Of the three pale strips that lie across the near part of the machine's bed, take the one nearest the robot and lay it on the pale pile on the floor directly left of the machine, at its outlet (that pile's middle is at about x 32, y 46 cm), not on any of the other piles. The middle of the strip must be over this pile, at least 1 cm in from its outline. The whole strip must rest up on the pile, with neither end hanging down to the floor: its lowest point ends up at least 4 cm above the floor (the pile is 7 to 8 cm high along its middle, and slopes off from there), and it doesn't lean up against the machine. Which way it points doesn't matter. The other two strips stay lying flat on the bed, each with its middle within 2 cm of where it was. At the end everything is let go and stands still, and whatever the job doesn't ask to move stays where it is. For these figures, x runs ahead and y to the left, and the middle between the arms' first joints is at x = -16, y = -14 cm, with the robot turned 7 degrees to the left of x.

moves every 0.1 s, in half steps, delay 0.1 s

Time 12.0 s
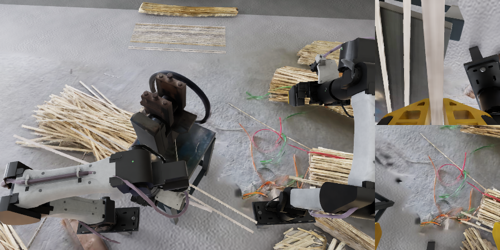C559 R593639357497588547600501504094 L473668297499599517468516407009

L369510559504494504500
L383510546500500506500
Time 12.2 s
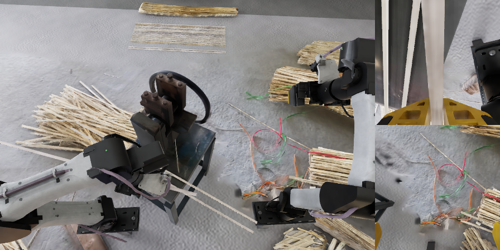C559 R593639357497588547600501504094 L461667304498598518476518404009

L392510534498504508500
L403512523494506508500
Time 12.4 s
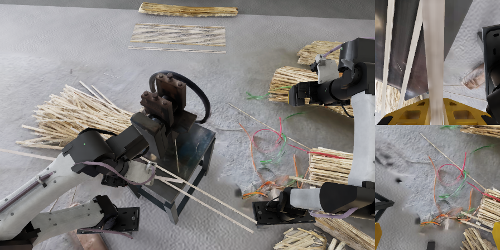C559 R593639357497588547600501504094 L451667309497598520484519403009

L409512515490508507500
L409510513488506507500
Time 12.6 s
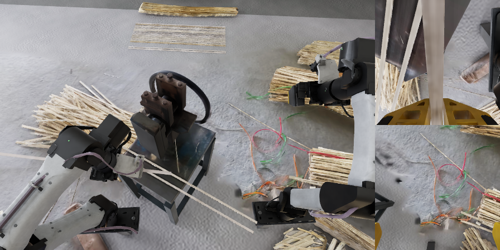C559 R593639357497588547600501504094 L442666312494598519489519402009

L407506513486506507500
L397502521484502507500
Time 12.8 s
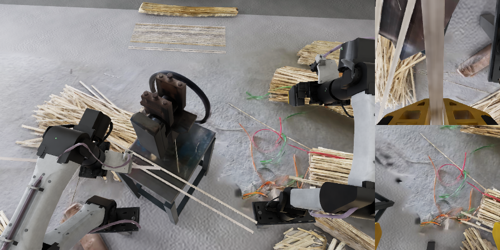C559 R593639357497588547600501504094 L433666314491598516494516401009

L386494530484500507500
L376488543484498507500
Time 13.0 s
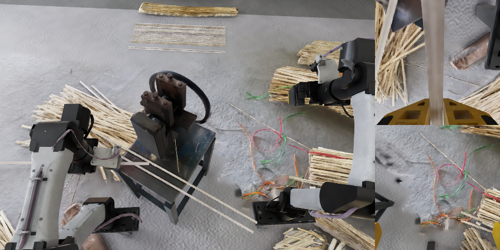C559 R593639357497588547600501504094 L423667315488599510501510400009

L369484555483496509500
L374484575485496509500
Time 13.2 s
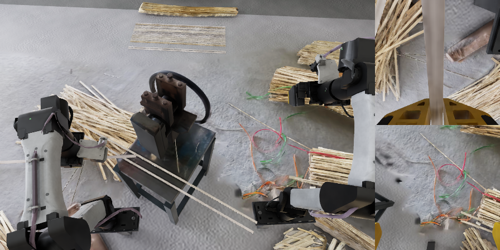C559 R593639357497588547600501504094 L413666320488599504506504400009

L379486588487496509500
L398488609492498508500
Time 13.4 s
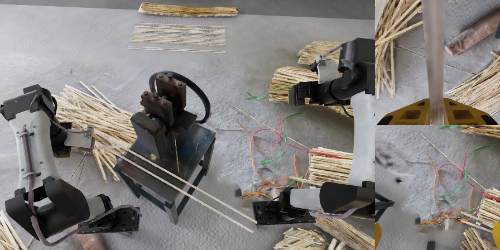C559 R593639357497588547600501504094 L402665327488599498509499400009

L415494622496500506500
L441506633500502502500
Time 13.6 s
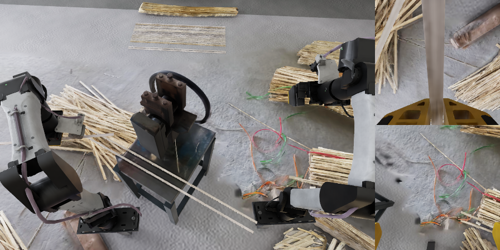C559 R593639357497588547600501504094 L394664338487599496510498401009

L461512638502504500500
L482526641504508498500
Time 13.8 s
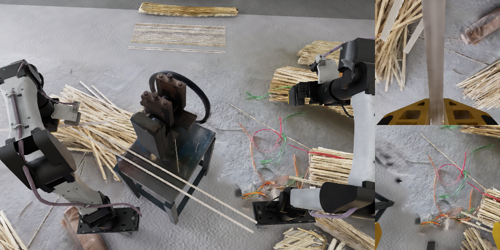C559 R593639357497588547600501504094 L387665350487599497510498400009

L502540644506510496500
L521562637506510494500
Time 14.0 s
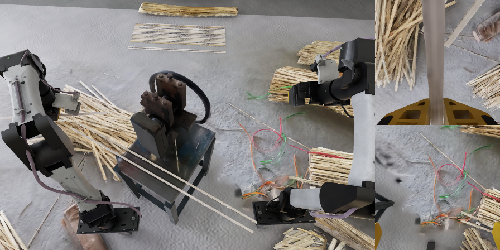C559 R593639357497588547600501504094 L385667362486599498506499400009

L533576630506510494500
L544594619508512494500
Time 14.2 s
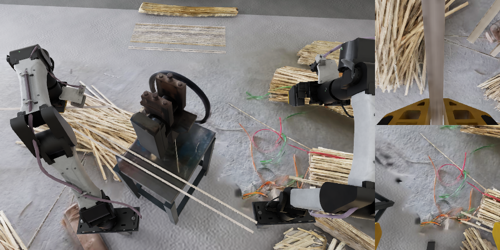C559 R593639357497588547600501504094 L386673373487599499502500400009

L550604611508512496500
L557616591506512496500
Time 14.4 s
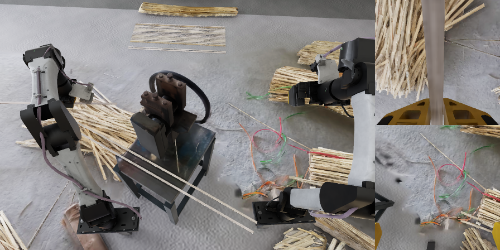C559 R593639357497588547600501504094 L388681384488599503498503400009

L560626577506512496500
L563640555504512494500
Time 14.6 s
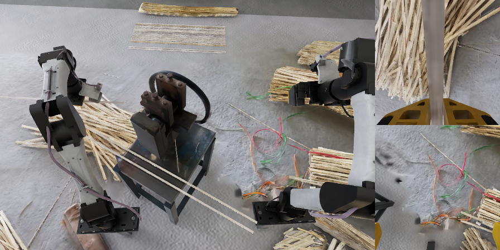C559 R593639357497588547600501504094 L392690393487599508493507401009

L564654535500512494500
L563666519500512492500
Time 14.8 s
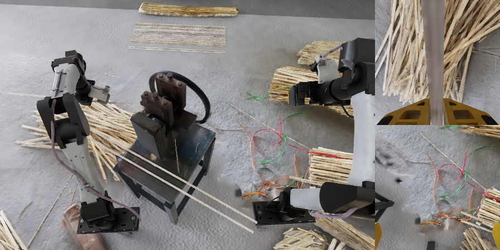C559 R593639357497588547600501504094 L395700400487598513489512401009

L562668509502514492500
L558670495502514492500
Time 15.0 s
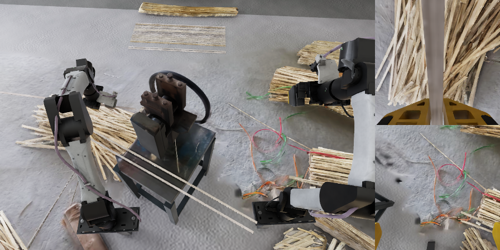C559 R593639357497588547600501504094 L399713404488598518486516402009

L555670487502516492500
L551666477500516492500
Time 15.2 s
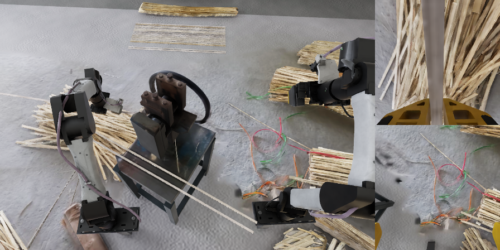C559 R593639357497588547600501504094 L402726406489597523483521404009

L548660472498514492500
L540642470496512492500
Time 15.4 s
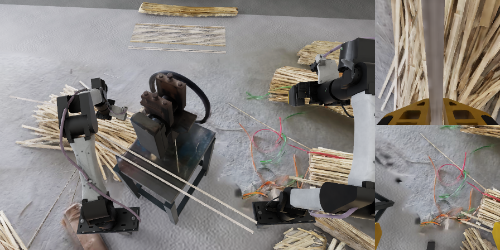C559 R593639357497588547600501504094 L404739406491596526480524405009

L536628472496510494500
L531604474496508494500
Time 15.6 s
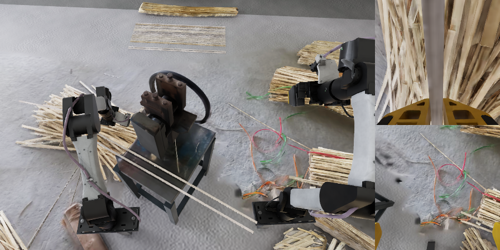C559 R593639357497588547600501504094 L406750405493596527478525406009

L527590475496508496500
L525570477496506496500
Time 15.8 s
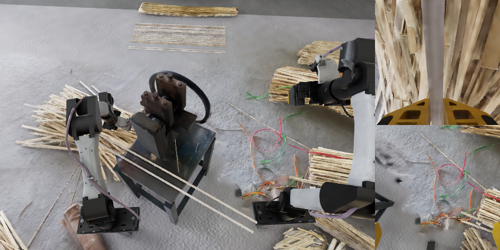C559 R593639357497588547600501504094 L406758405493596528477526406009

L523556479494504496500
L523536481494504496500
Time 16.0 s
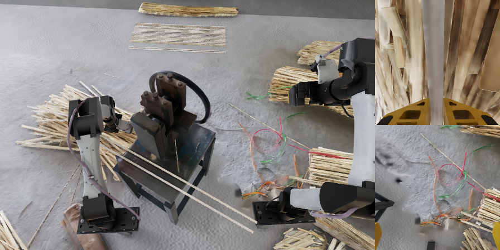C559 R593639357497588547600501504094 L407762404494596528476526406009

L521522489
L518510497
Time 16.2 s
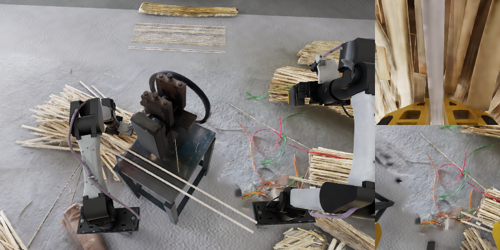C559 R593639357497588547600501504094 L407765402494596526477524406009

L518508499
L518508499
L518508499
L518508497
L518508499
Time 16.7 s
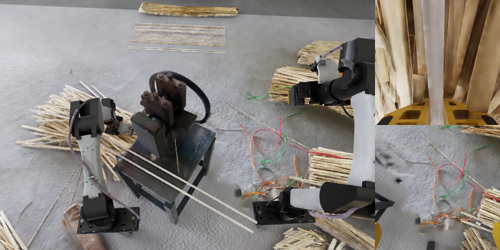C559 R593639357497588547600501504094 L407765402495596526476524406009

L514508497
L512508497
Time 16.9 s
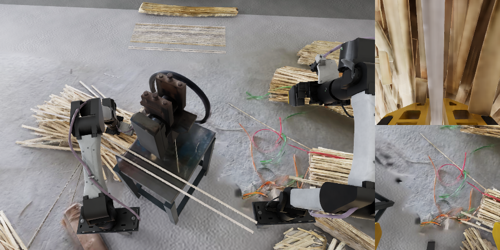C559 R593639357497588547600501504094 L408765402495596526476524406009

L510508497
L510508497
L510508497
L510508497
L510506497
L510506497
L508506496
L508506494
L508506494
L508506494
L508506494
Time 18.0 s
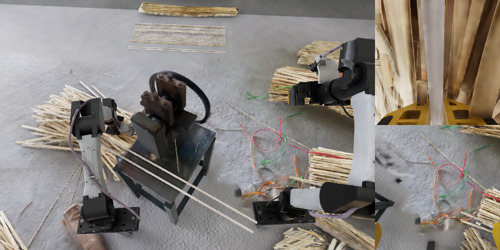C559 R593639357497588547600501504094 L408765403495596527476525406009

L508506494
L506506494
L506506494
L506506492
L506504494498500500522
L506504494498500500522
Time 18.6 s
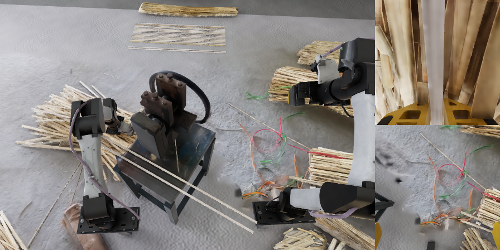C559 R593639357497588547600501504094 L409765403495596528475526407013

L503506486496500500512
L499510480494500500500
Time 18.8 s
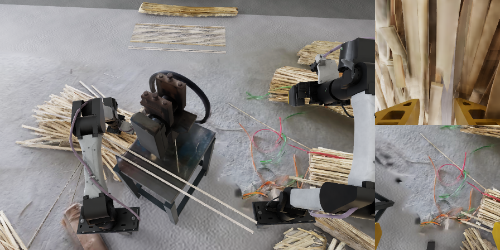C559 R593639357497588547600501504094 L409765405495595529475527407029

L499510478492500500500
L499510478492500500500
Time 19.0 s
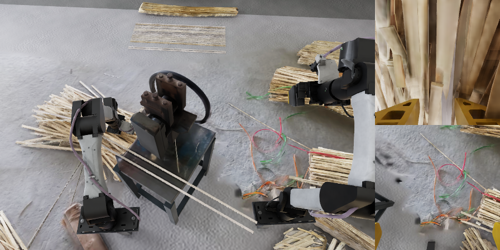C559 R593639357497588547600501504094 L409765405495595529475527407029

L499486478492498500500
L499460478494498500500
L499416480
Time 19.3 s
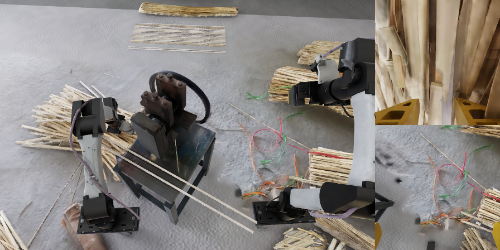C559 R593639357497588547600501504094 L409765404495596529475527407029

L499374486
L493336516506500500500
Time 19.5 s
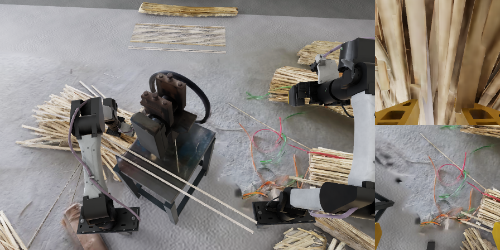C559 R593639357497588547600501504094 L410762399497598522475520405029

L490358536514500503500
L490360532514500503500
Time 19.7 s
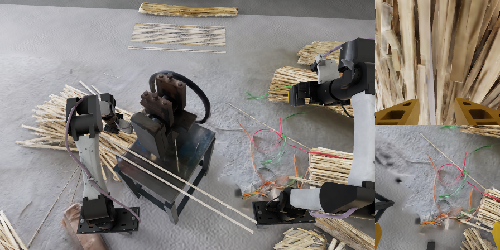C559 R593639357497588547600501504094 L410752399497598522475520405029

L491408516508498502500
L491432516508498502500
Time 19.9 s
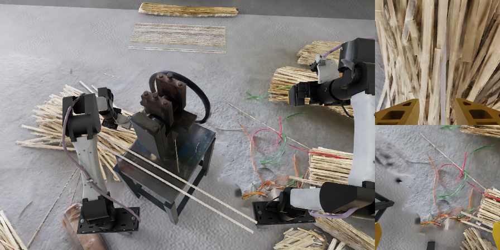C559 R593639357497588547600501504094 L410745400497597522475521405029

L491446522512498503500
L491450518510498503500
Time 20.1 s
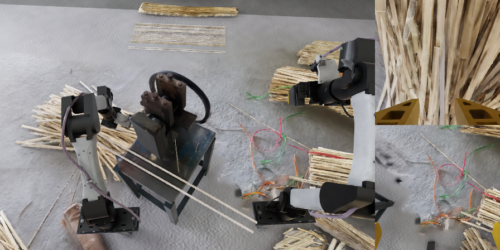C559 R593639357497588547600501504094 L410744400497597522475521405029

L491452518510500503500
L491452518510500503500
L491452518510498503500
L491452518510498503500
L491452518510498503500
L491452518510498503500
L491452518510498503500
L491452518510498503500
L491452518510498503500
L491452518510498503500
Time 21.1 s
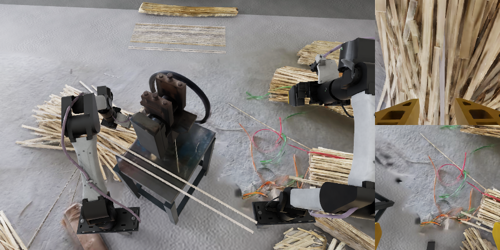C559 R593639357497588547600501504094 L410743400497597522475521405029

L491456516508498502500
L494474508
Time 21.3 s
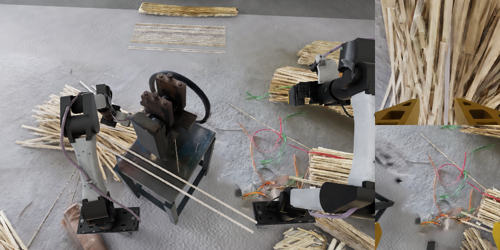C559 R593639357497588547600501504094 L410740402496597525475524406030

L494492500
L494502496
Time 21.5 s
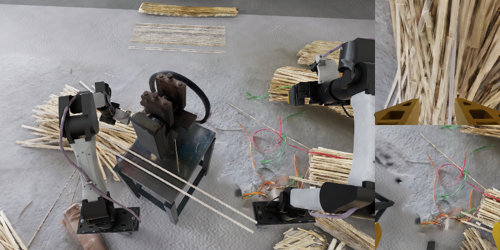C559 R593639357497588547600501504094 L410737403496596527475525407030

L494502498
L496502498
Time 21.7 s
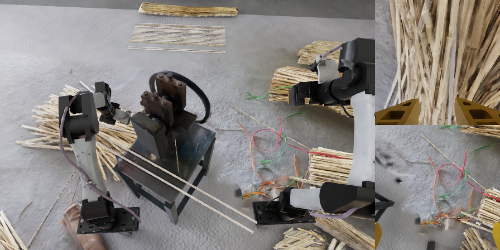C559 R593639357497588547600501504094 L410737403496596527475525407030

L496502498
L496502498
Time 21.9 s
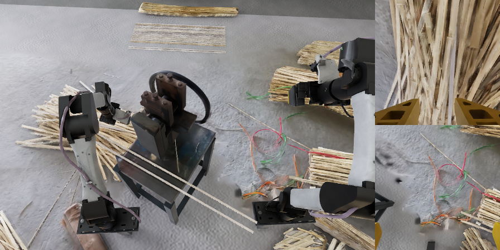C559 R593639357497588547600501504094 L410737403496596527475525407030

L494502498
L494502498
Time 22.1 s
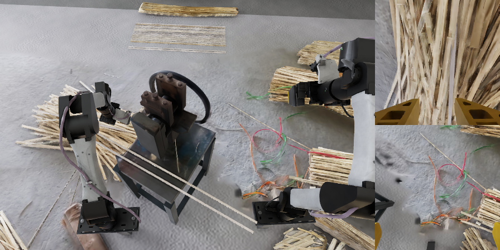C559 R593639357497588547600501504094 L410737402496596527475525407030

L496500498
hold
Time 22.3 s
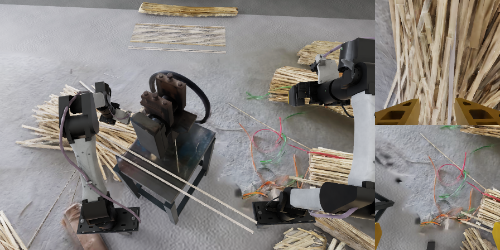C559 R593639357497588547600501504094 L410737402496596526475525406030

L496500498
L496500498
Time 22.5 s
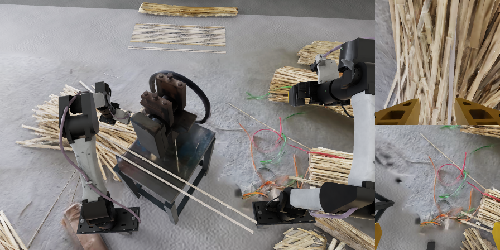C559 R593639357497588547600501504094 L410737402496596526475525406030

L496502498
hold
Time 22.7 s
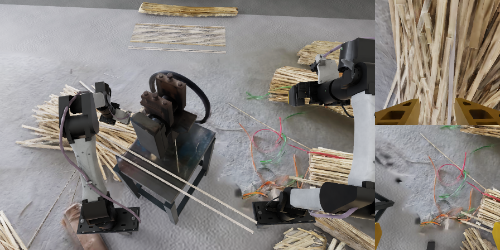C559 R593639357497588547600501504094 L410737402496596526475525406030

done
